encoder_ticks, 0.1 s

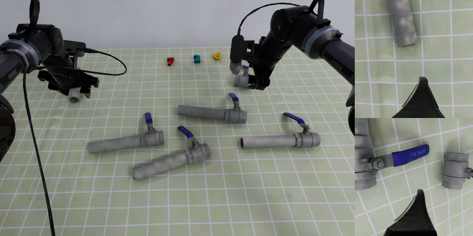R joints 11 131 -118 0 63 -67, 525 -177 113, 38 4 -92, 91 -20 36, 61. L joints 0 120 -104 4 58 4, 497 323 97, 29 12 -95, -6 -99 -15, 54. Camera 32 38 551, 62 0 -78, -2 -100 -2
2173,3539,706,2052,2760,1283,61,2049,3408,868,2094,2713,2088,54

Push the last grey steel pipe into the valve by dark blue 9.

2135,3661,533,2054,2816,1308,55,2126,3557,619,2020,2818,2049,54
